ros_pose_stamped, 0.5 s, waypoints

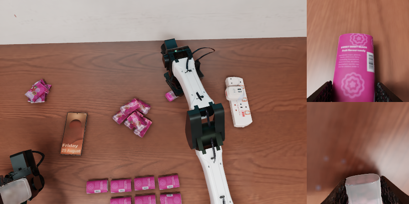R 514 -163 18, 4 -14 -99, -89 -46 3, 35. L 145 437 22, -6 76 -65, 100 5 -4, 42. Camera 53 -43 920, 42 -2 -91, -3 -100 0
right_pose: {position: {x: 0.5137, y: -0.1633, z: 0.0178}, orientation: {x: 0.852, y: -0.519, z: 0.052, w: 0.051}}
right_gripper: {position: 0.0350}
left_pose: {position: {x: 0.1452, y: 0.4367, z: 0.0225}, orientation: {x: -0.632, y: -0.652, z: -0.277, w: 0.314}}
left_gripper: {position: 0.0418}

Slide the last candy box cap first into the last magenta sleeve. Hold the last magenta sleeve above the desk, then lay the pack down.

right_pose: {position: {x: 0.4423, y: -0.1356, z: 0.0538}, orientation: {x: 0.851, y: -0.520, z: 0.058, w: 0.048}}
right_gripper: {position: 0.0303}
left_pose: {position: {x: 0.1626, y: 0.3344, z: 0.0551}, orientation: {x: -0.806, y: -0.418, z: -0.370, w: 0.196}}
left_gripper: {position: 0.0364}
